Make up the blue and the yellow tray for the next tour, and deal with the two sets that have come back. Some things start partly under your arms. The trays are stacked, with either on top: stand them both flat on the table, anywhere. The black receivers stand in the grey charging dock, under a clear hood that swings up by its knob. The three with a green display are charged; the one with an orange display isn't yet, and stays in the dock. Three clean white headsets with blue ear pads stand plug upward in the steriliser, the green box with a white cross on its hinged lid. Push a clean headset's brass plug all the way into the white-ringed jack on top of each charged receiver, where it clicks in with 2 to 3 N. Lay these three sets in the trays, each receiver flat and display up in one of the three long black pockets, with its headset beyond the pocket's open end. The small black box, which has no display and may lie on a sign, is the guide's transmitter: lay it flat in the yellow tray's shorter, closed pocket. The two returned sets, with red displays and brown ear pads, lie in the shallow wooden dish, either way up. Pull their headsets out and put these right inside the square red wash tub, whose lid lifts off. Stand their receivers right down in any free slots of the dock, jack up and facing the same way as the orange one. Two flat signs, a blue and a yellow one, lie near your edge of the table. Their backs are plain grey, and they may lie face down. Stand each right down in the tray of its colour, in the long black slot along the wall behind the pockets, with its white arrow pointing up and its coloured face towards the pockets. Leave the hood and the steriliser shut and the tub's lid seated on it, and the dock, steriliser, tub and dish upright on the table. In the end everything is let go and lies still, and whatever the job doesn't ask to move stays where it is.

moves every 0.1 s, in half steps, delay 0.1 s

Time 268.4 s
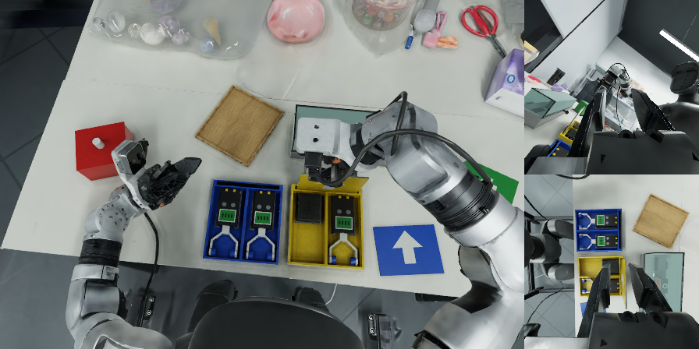C570 R523630294449585508516501599025e568594255 L479624295579440515475446419035e439639244

R488476498506528538500
R498480500506532536500
R511488504507536531500
R519492503507536527500
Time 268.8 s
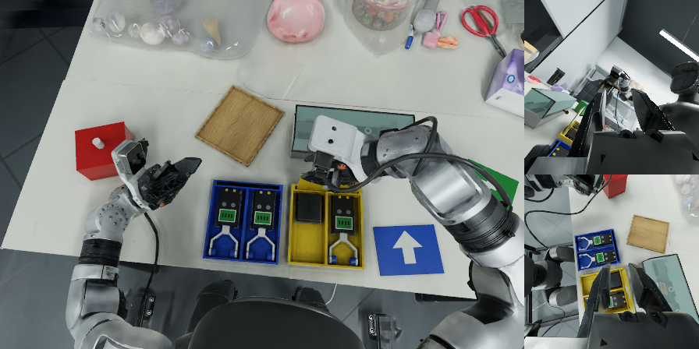C570 R521628294435572522534502594025e573600250 L479624295579440515475446419035e439639244

R531500503506538523500
R541504501506540521500
R550512498505542517500e534512434
R554514497505542515500e529504430
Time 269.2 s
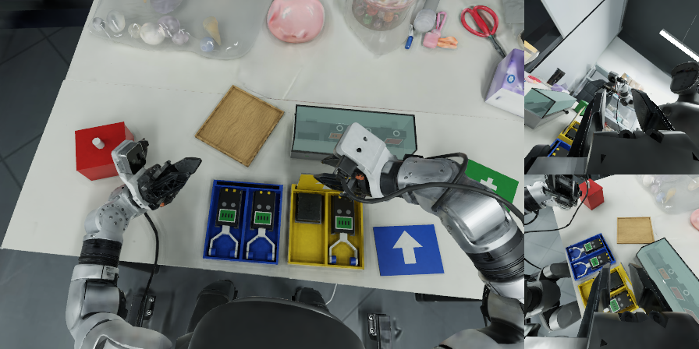C570 R528631294434564540556506583025e579605241 L479624295579440515475446419035e439639244

R558522493504540512500
R557526489502540512500
R537512492503526508500
R537512490503526506500
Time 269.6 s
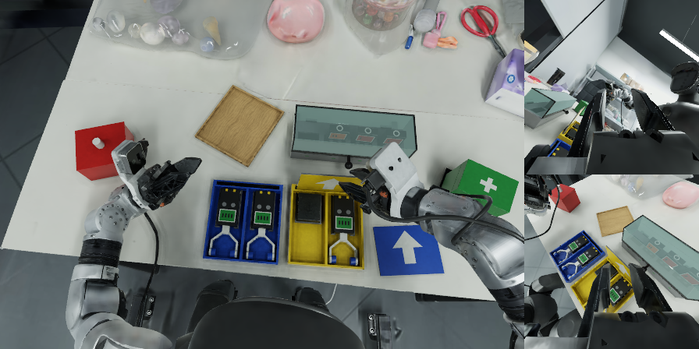C570 R539637292444561556575509566025e584605228 L479624295579440515475446419035e439639244

R548522486503530504500
R550524486500530502500
R546520486502526502500
R552526483502528502500
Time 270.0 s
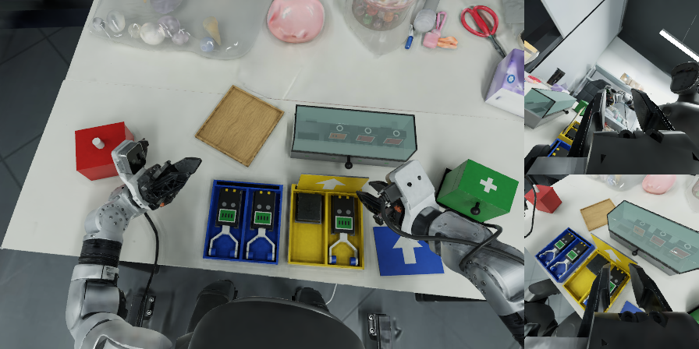C570 R547641289454561565585510552025e585601220 L479624295579440515475446419035e439639244

R555532479500530500500
R547530480502528500500
R549534476500528498500
R554544469498530498500
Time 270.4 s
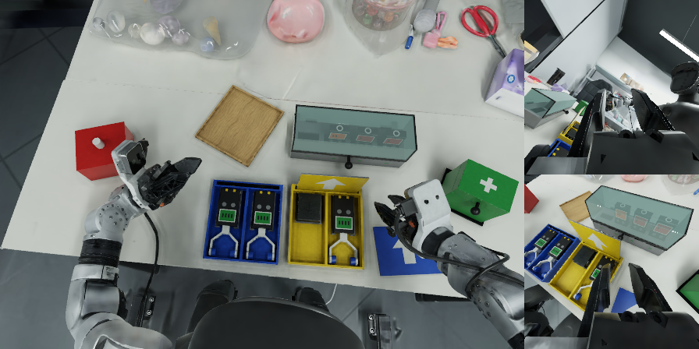C570 R557648285467562571593508536025e584596215 L479624295579440515475446419035e439639244

R555548465497530496500
R557552462495528497500
R553550463495526495500
R540538471495518495500
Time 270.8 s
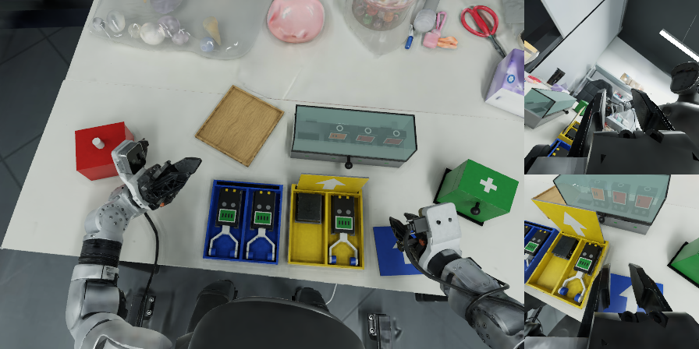C570 R565656279480564575598507519025e583593214 L479624295579440515475446419035e439639244

R534534472495516495500
R532534472493514497500
R532534470493514497500
R528530473493512497500
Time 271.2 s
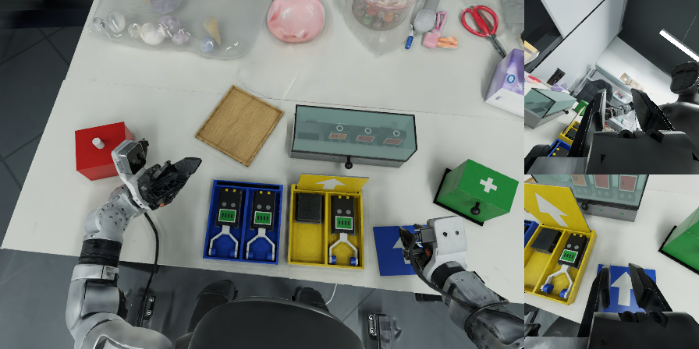C570 R571660276489565575599505510025e583594213 L479624295579440515475446419035e439639244

R522526476493510497500
R519524479493510497500
R517524479493508497500
R515522479494508499500
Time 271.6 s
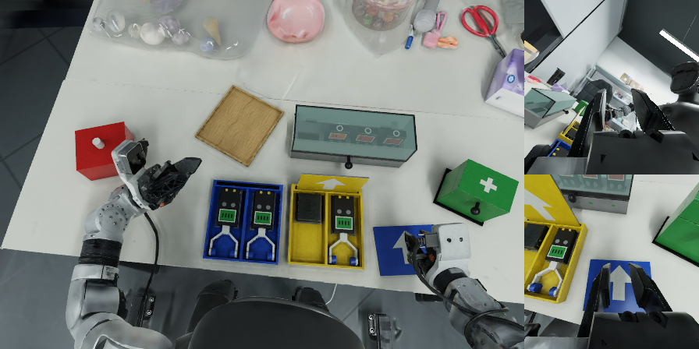C570 R574663274494566575600504505025e583596212 L479624295579440515475446419035e439639244

R515522479494506499500
R515522477493506497500
R511518480495506497500
R507514483496504499500
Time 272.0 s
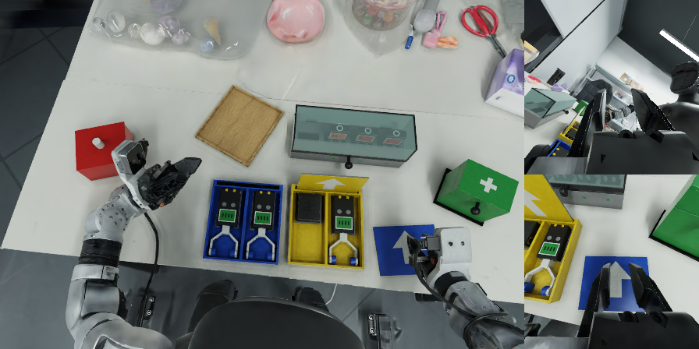C570 R576665273496566575600503502025e584597212 L479624295579440515475446419035e439639244

R504512485
R504512485
R504512485494502501500
R504512485494500499500
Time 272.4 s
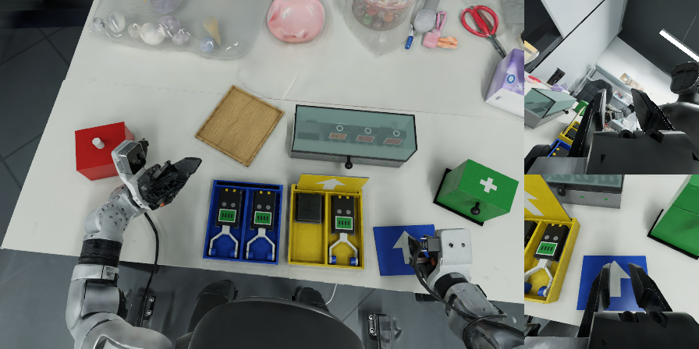C570 R576665272498566575600503501025e584597212 L479624295579440515475446419035e439639244

R502508489
R503504493
R501502496
hold
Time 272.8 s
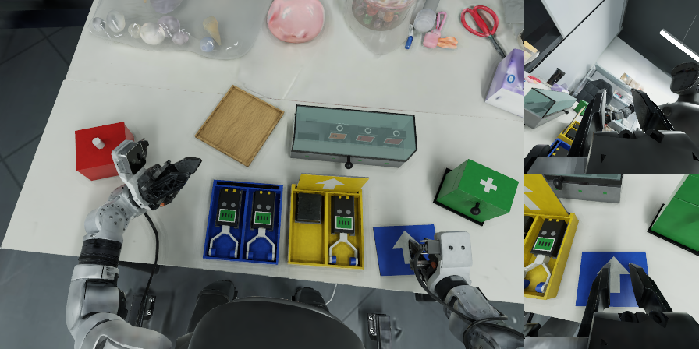C570 R576666271498567574600503501025e584597211 L479624295579440515475446419035e439639244

hold
hold
R500512522500502500535
R498522547500502500535
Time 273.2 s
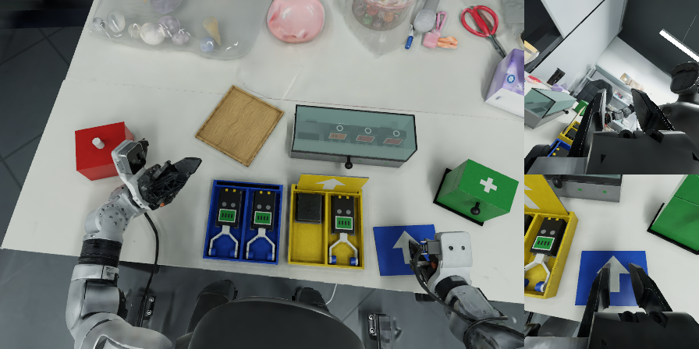C570 R576667271498568574600503501031e584598212 L479624295579440515475446419035e439639244

R496530561500502500522
R502530562
R504532538
R507532515
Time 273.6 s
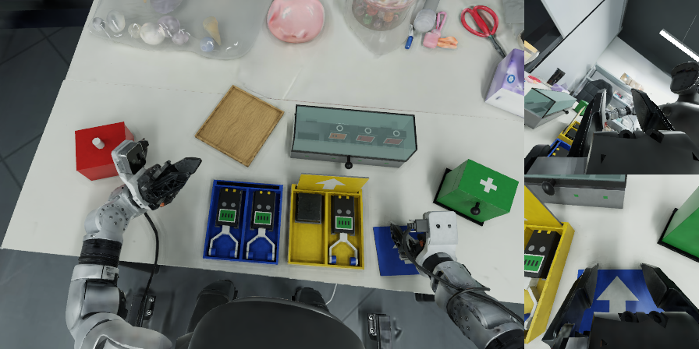C570 R575672282497567574600504500059e584609213 L479624295579440515475446419035e439639244

R505520495
R500508490
R493508459
R491508433
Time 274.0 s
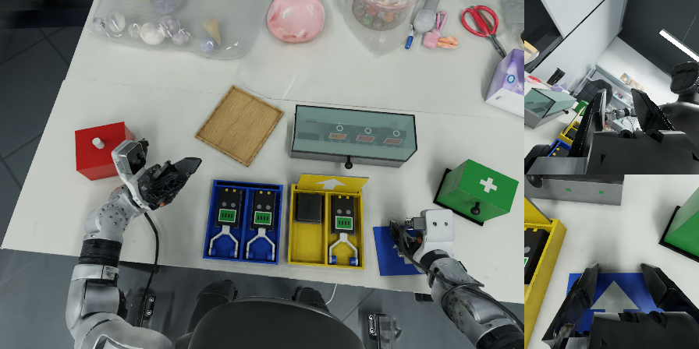C570 R576674282499566575600502499059e584612213 L479624295579440515475446419035e439639244

R485504421
R483504420
R483504446
R487506470
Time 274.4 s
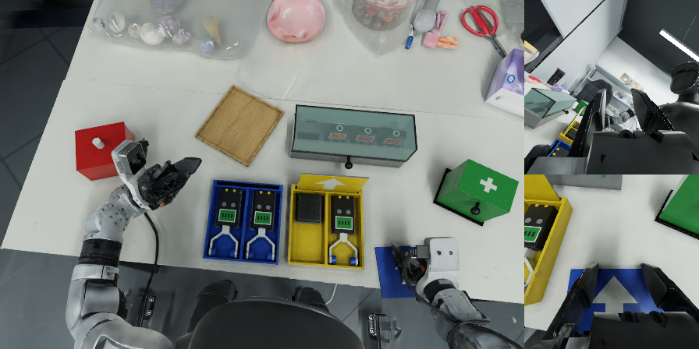C570 R575674270499566575600502499059e584606209 L479624295579440515475446419035e439639244

R491508481
R493510481
R495484481498496498500
R496462478499492494500
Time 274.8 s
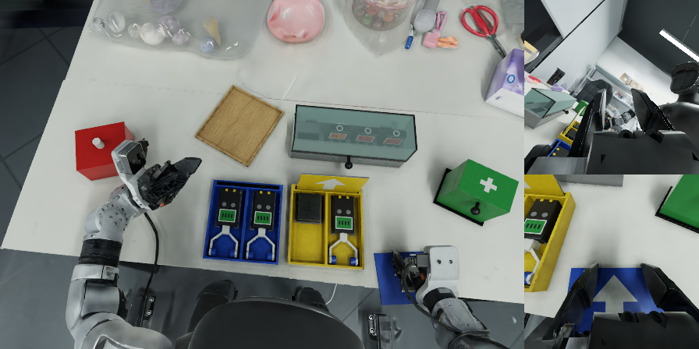C570 R575673267499566575600501500059e584603208 L479624295579440515475446419035e439639244

R501456469506486485500
R504456475518480477500
R507466466521474470500
R508468462521472468500
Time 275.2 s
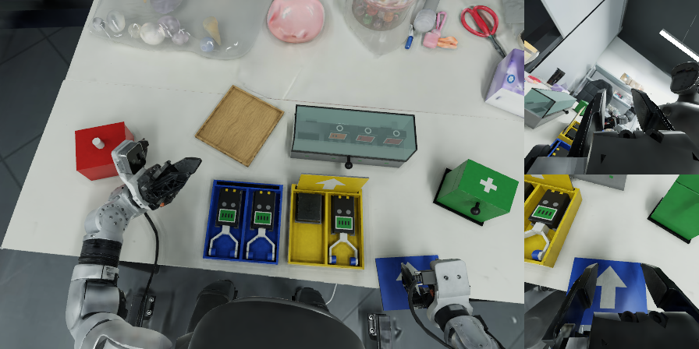C570 R577668260500565576599489509059e583595210 L479624295579440515475446419035e439639244

R511470458521472466500
R511472454519472467500
R508476452517472467500
R508478452517474465500
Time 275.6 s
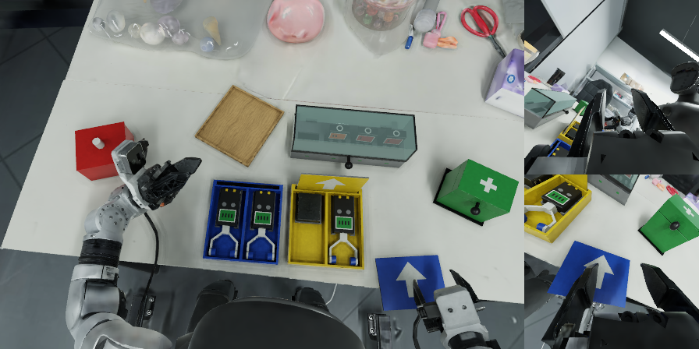C570 R580663254500555584592466522059e583593211 L479624295579440515475446419035e439639244

R508482452516476463500
R506486448514476463500
R500492451512480464500
R498498454512484460500
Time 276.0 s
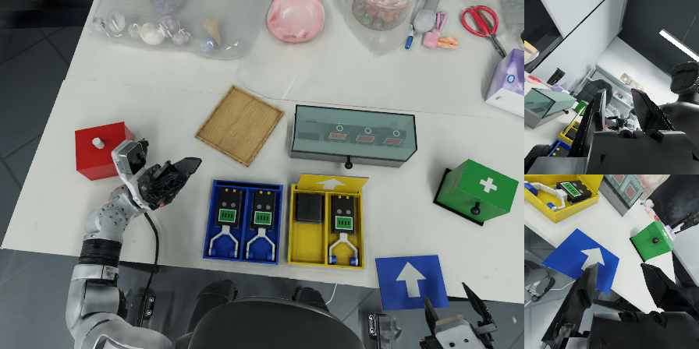C570 R582658248499545590577443529059e583593210 L479624295579440515475446419035e439639244

R495504458511488458500
R491506459511490458500
R484514466511494456500
R479520471511498456500
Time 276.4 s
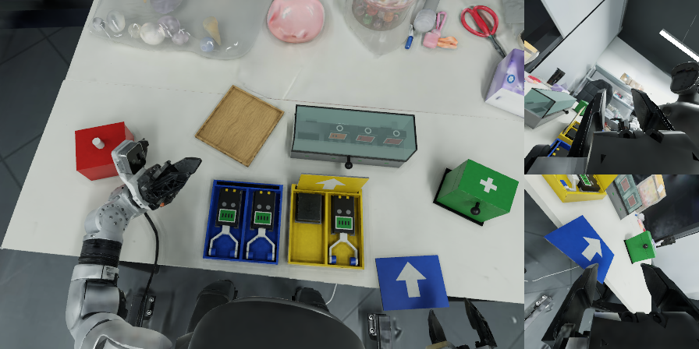C570 R582658242503536593557423528059e583595207 L479624295579440515475446419035e439639244

R476526476511502456500
R474528478511504454500
R471530484509508456500e478552427
R470528489506508463500e472554428
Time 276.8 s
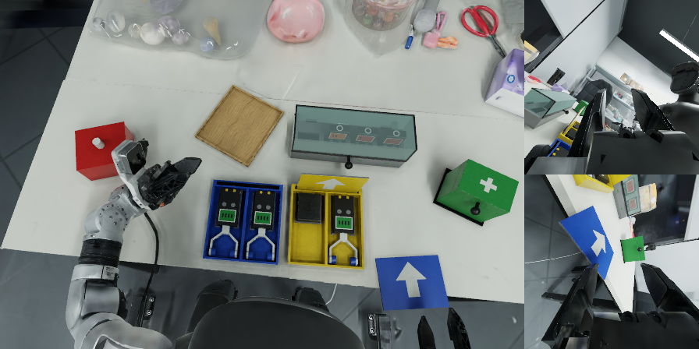C570 R579662239513526596535409521059e582602200 L479624295579440515475446419035e439639244

R477520496507506468500
R480514503508504474500
R481516497503504481500
R483518493500504486500
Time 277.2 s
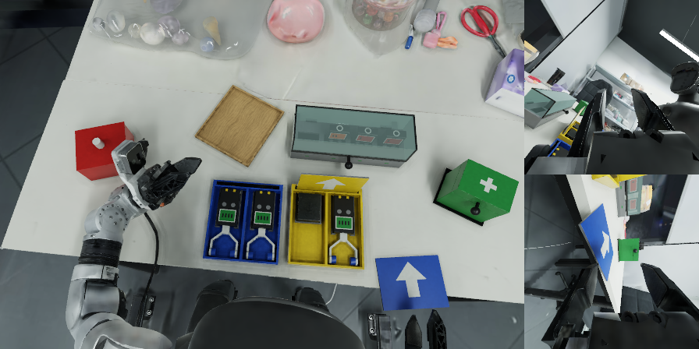C570 R575666239522517596518403513059e577611190 L479624295579440515475446419035e439639244

R482516491500504488500
R480516491500504490500
R480516491500504490500
R483512493499502492500e476520478
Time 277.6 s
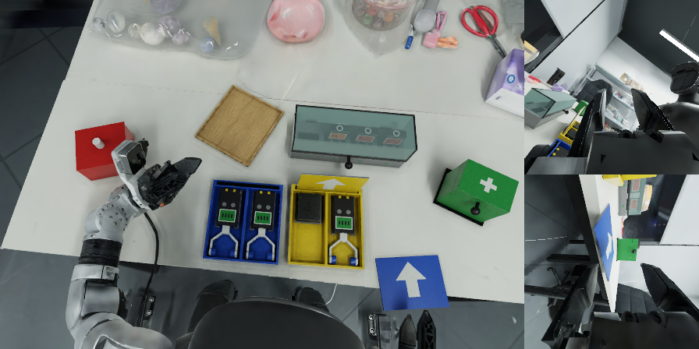C570 R574668239527513596510401511059e574616188 L479624295579440515475446419035e439639244

R487508492e481510481
R491502495
R493502497
R491504493
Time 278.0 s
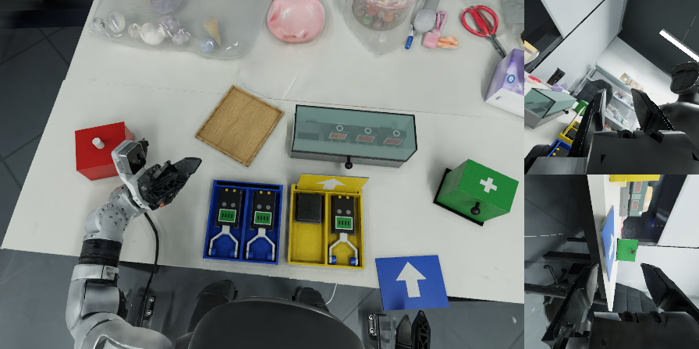C570 R573669239527512595506401511059e571618186 L479624295579440515475446419035e439639244

R491504493
R493502493
R495502495
R496500499
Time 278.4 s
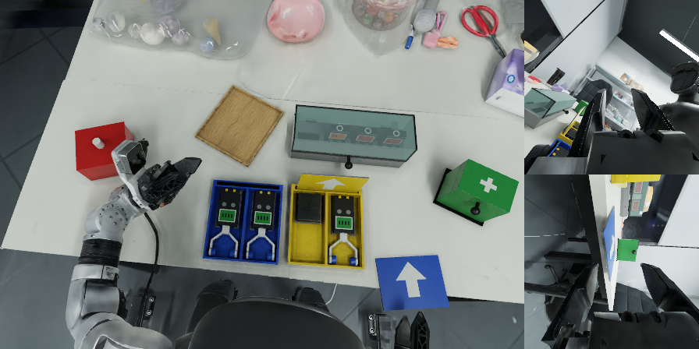C570 R572669239527513595507401512059e571619185 L479624295579440515475446419035e439639244

hold
hold
hold
hold
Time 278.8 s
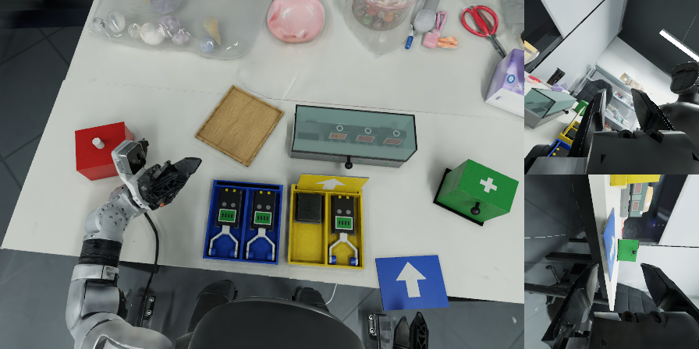C570 R572669239527513595508401512059e571619185 L479624295579440515475446419035e439639244

R506518499514498498466
R510534498528498495466
R510532496521498494479
R511520504510498496500
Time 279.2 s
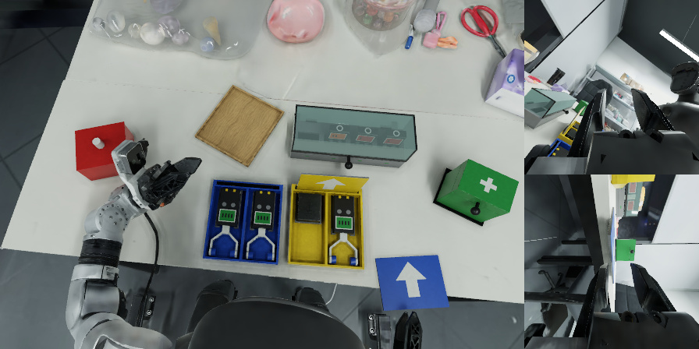C570 R572672239527503596507400501028e569624186 L479624295579440515475446419035e439639244

R511508516504498497500
R510506525e490514502
R509506515e487510494
R510500514
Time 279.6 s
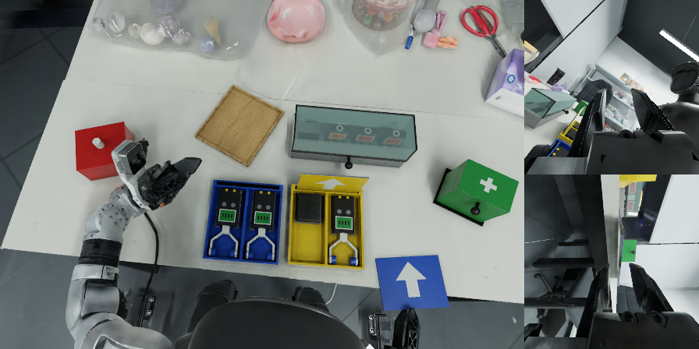C570 R573674241527500596506400498026e567628187 L479624295579440515475446419035e439639244

R511498518
R511498518
R509498521
R511498520
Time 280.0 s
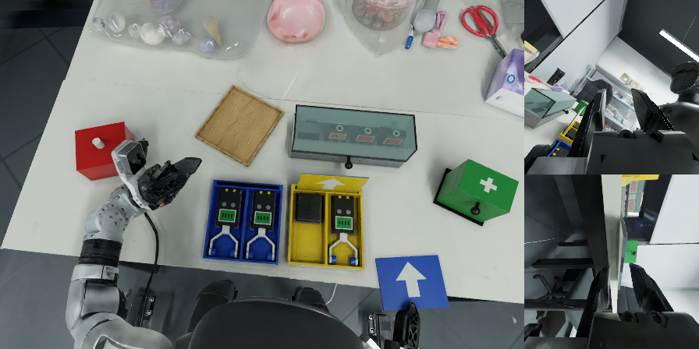C570 R574675244526500597506400499026e567628187 L479624295579440515475446419035e439639244

R511498516
R510496511
R509496507
R507496505e495502497
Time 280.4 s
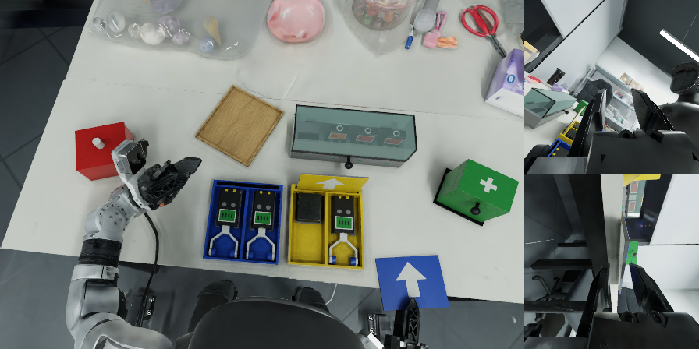C570 R574675246526500597506400499026e567629188 L479624295579440515475446419035e439639244

R507498503e495502497
R507496503
R504498501
hold
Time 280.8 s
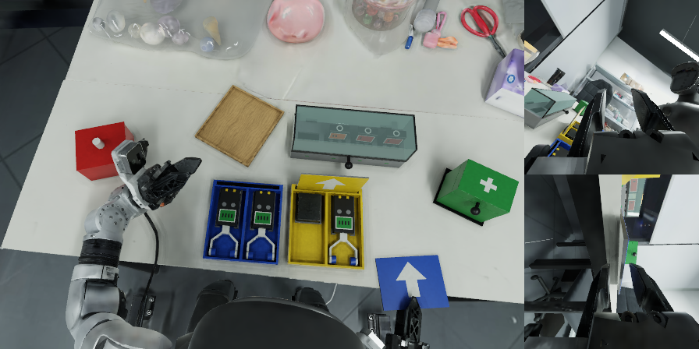C570 R575674246526500597506400498026e567629187 L479624295579440515475446419035e439639244

hold
hold
hold
hold
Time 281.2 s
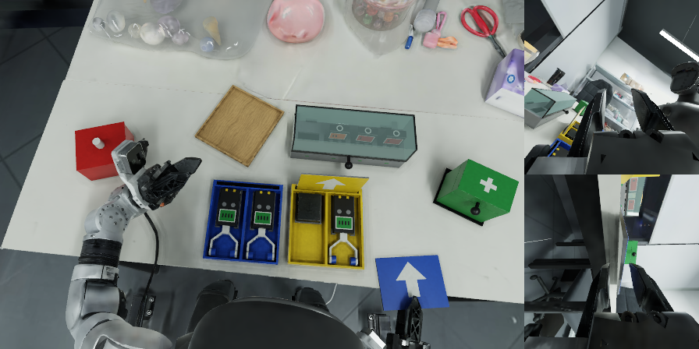C570 R575674246526500596505400498026e567629187 L479624295579440515475446419035e439639244

hold
R500502500502500500474 L530494497497504509491
R500502500502500500474 L558488495495510517491
R498500500502500500487 L571484490493514521494
L576482492491516522500
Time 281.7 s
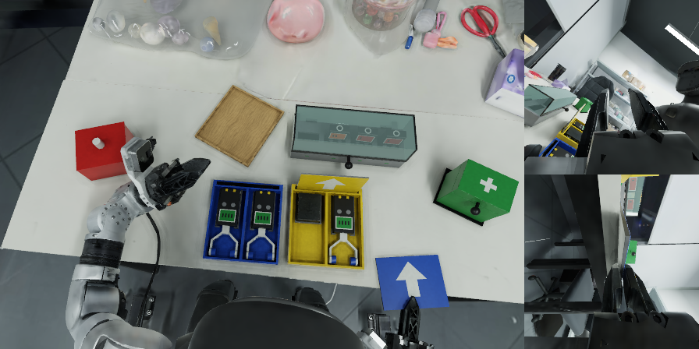C570 R575674246526498596505400497003e567629188 L484623295583446515477443421026e439639244

L580480491491516522500
L578482491493516519500
L577482489491516522500
L580482491491516522500
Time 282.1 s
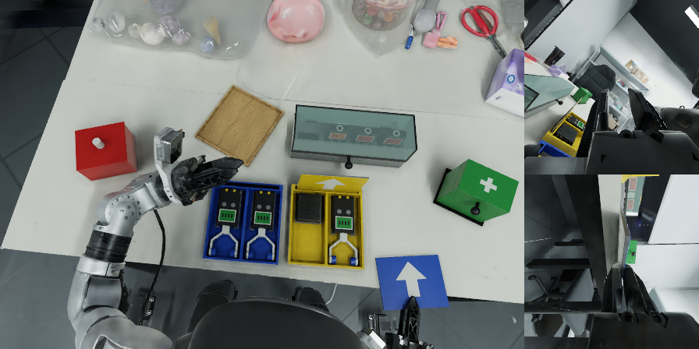C570 R575674246527498596505400497003e566629188 L497621294591459510479436426026e440638247

L575484490491516520500
R498484500 L575484490491514520500
R498464502 L579484489489516522500
R500454502 L575482488491516520500
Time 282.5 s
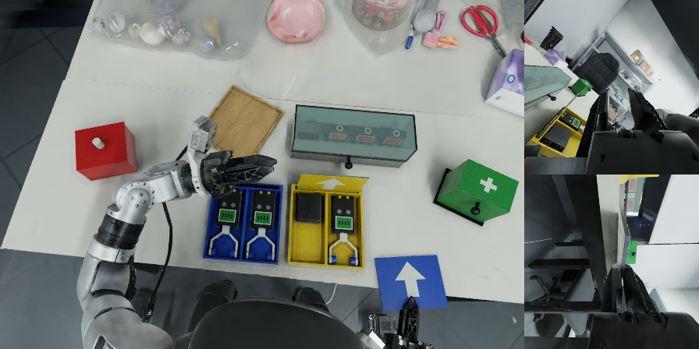C570 R575673246526500596506400499003e567628187 L511618293596472504483430430026e443636254

R498440523511496490497 L577484487489516520500
R490432536518492485497 L579488489487514522500
R484430541519490483497 L573488490489514520500e562490545
R481430544521488482497 L543494493492510511500e549500524
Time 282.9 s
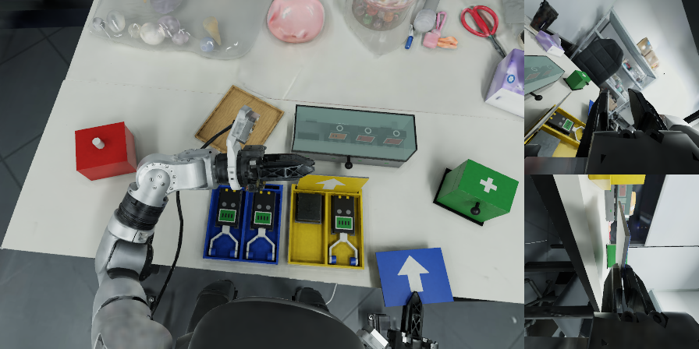C570 R573665249524496597503400495003e569624186 L524616291599486496487425435026e450633262

R478428548525488480497e503504504 L516496497495504505500
R476428551525486480497e501508508 L501496504
R476426551527488477497 L502492500
R474424553527486477497 L504490497
